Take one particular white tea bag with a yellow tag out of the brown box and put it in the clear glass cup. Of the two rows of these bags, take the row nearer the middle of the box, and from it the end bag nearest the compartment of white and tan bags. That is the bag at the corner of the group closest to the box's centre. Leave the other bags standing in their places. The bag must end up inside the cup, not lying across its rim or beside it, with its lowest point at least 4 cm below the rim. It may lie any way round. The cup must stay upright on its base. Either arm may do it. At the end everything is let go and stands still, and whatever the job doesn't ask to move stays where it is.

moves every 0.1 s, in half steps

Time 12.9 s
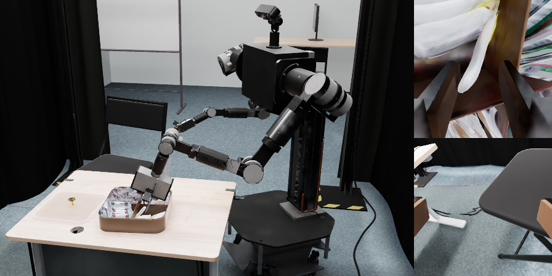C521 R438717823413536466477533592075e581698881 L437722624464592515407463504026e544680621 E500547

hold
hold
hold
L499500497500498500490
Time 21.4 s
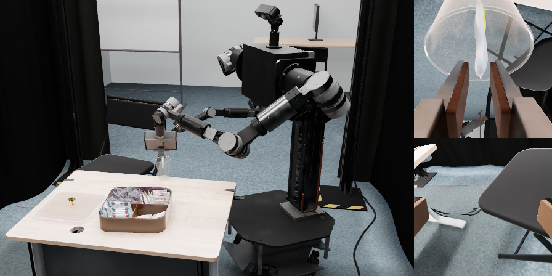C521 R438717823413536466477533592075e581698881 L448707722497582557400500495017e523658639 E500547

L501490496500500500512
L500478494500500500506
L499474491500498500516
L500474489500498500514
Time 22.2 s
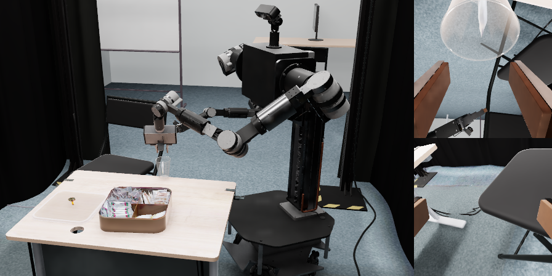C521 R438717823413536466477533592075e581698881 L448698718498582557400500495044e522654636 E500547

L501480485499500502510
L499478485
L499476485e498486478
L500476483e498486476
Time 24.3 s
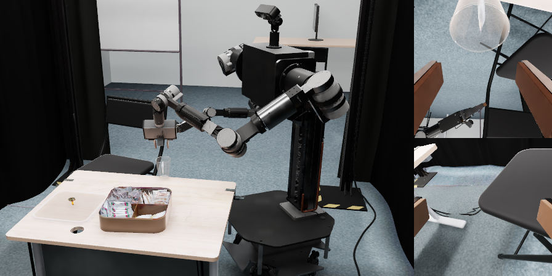C521 R438717823413536466477533592075e581698881 L448691713497582557400500495050e521651631 E500547

hold
hold
hold
hold
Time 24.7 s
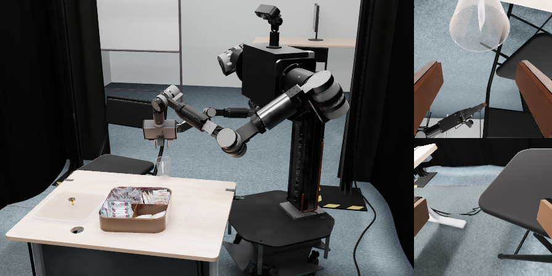C521 R438717823413536466477533592075e581698881 L448691713497582557400500495050e521651631 E500547

done
